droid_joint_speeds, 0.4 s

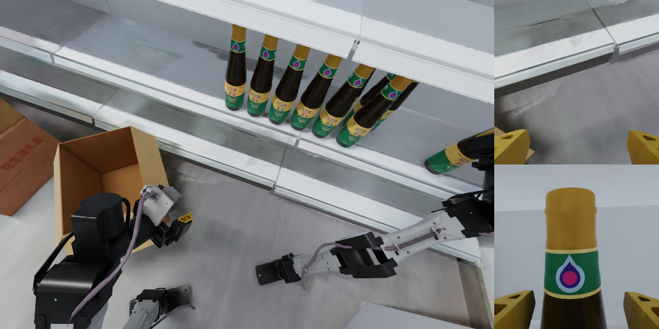R joints -84 110 126 13 -49 24, 178 -705 594, 81 -49 33, -51 -86 -2, 61. L joints -15 64 93 -71 31 24, 223 82 393, 49 -65 -58, -80 -60 1, 65. Camera 65 -6 905, 43 -20 -88, -23 -97 11

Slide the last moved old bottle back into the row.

[0.00, 0.00, 0.00, 0.00, 0.00, 0.00, 0.35, 0.00, 0.00, 0.00, 0.00, 0.00, 0.00, 0.30]
